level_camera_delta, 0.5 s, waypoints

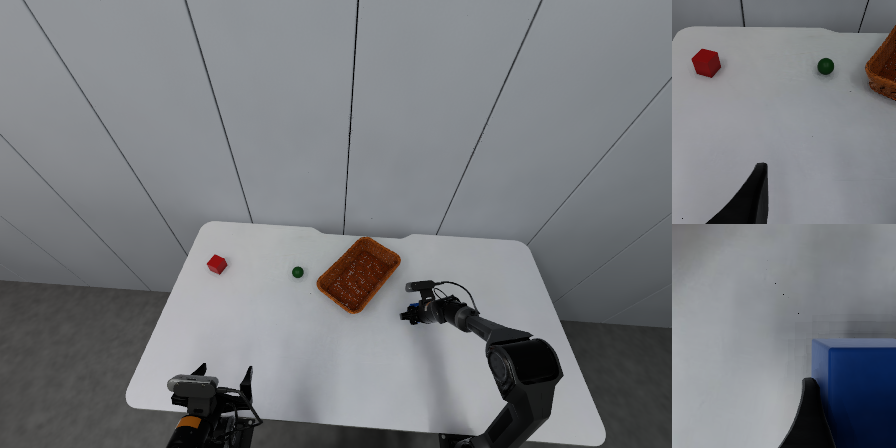R 287 939 403, -5 94 34, 99 0 14, 48. L -233 737 178, 6 51 86, 100 -1 -6, 100. Camera 1004, 1 77 64, 100 -2 0

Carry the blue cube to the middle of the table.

R331502428502456501458
